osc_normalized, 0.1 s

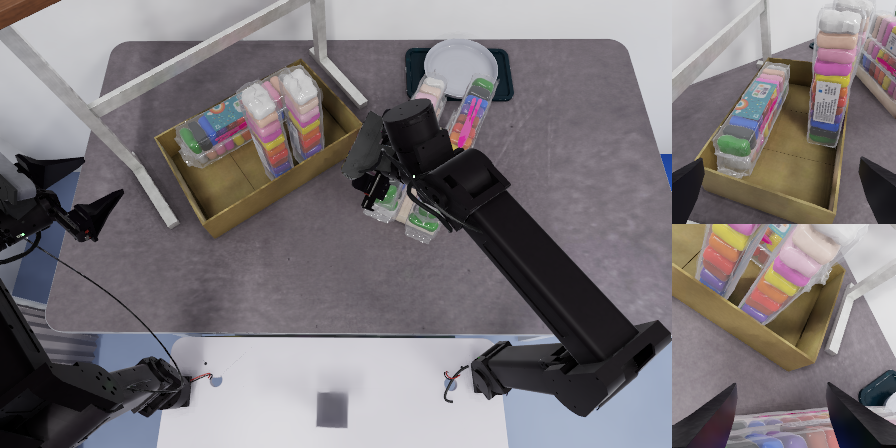R 366 -78 267, 62 39 -68, 77 -46 44, 55. L 314 348 299, 69 -60 -40, -65 -76 0, 88. Camera 10 -20 868, 35 0 -94, -4 -100 -1

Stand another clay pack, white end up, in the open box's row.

[-0.024, -0.055, 0.008, -0.123, -0.009, 0.093, -0.43, 0.000, 0.000, 0.000, 0.000, 0.000, 0.000, -1.00]
